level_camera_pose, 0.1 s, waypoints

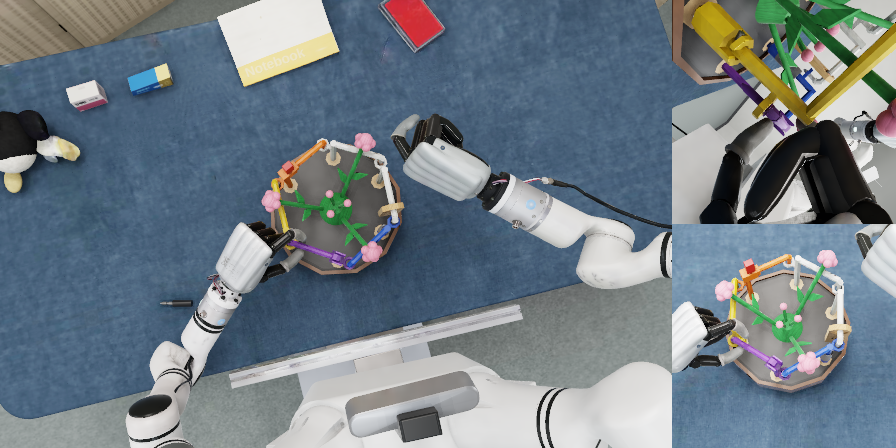R 134 713 225, -12 64 76, -98 -18 0, 21, tips -20 102 114, -37 122 138, -30 83 79, -44 83 63, -60 81 54. L -58 858 48, 96 27 4, 17 -70 69, 22, tips 17 98 119, 42 119 139, 32 81 77, 43 81 61, 56 86 48. Camera 1008, 0 99 10, 100 0 0
R534678306488564576402482500021t500500500i500500500m500500500r500500500l500500500 L486715262596527504517430569022t500500500i500500500m500500500r500500500l500500500

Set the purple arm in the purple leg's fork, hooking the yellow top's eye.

R534678306488564576401483500028t500500499i500499500 L480714259596527504517430569028t500500499i500499500
